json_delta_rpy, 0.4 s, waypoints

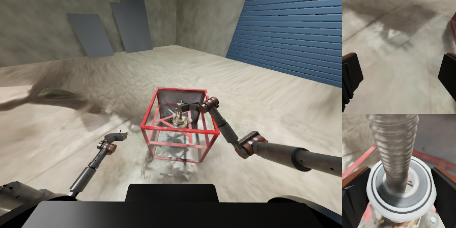R 769 -86 521, 76 31 -57, 38 -93 0, 52. L 668 468 265, 75 3 -66, 2 -100 -2, 72. Base. Camera 154 0 1030, 71 1 -70, 1 -100 0

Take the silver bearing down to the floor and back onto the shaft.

{"right": {"position": {"x": -4.5, "y": -6.4, "z": 91.4}, "rotation": {"roll": -0.1, "pitch": 1.2, "yaw": -0.4}, "grip": 0.15}, "left": {"position": {"x": 0.0, "y": 0.1, "z": 0.3}, "rotation": {"roll": 0.0, "pitch": 0.0, "yaw": 0.1}}}
